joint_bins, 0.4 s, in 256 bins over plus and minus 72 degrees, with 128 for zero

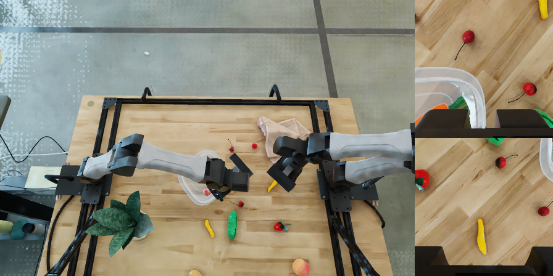R joints -15 69 37 -43 -18 -57, 27 -251 74, -24 31 -92, 68 73 7, 35. L joints -3 135 115 -59 -10 -45, -53 -13 56, 15 -20 -97, -77 -64 1, 4. Camera -279 6 1035, 42 2 -91, 3 -100 -1

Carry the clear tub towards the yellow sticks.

128 128 128 128 128 128 118 128 129 130 127 128 128 0
